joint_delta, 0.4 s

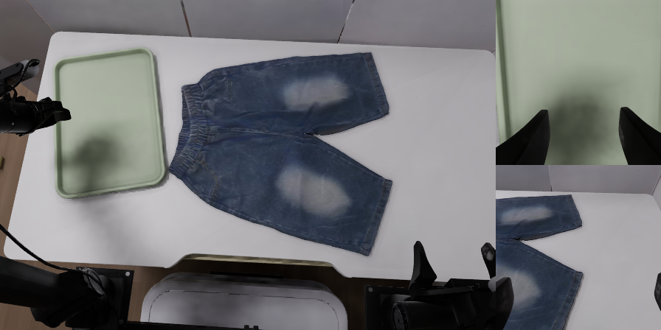R joints 6 -2 -28 -7 61 4, 113 -317 275, 89 0 -46, 2 -100 4, 100. L joints 35 105 -67 -34 53 40, 353 435 124, 35 -28 -89, 19 -91 37, 46. Camera 71 2 858, 27 2 -96, 6 -100 0

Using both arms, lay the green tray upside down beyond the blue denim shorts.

L507522488487496507499
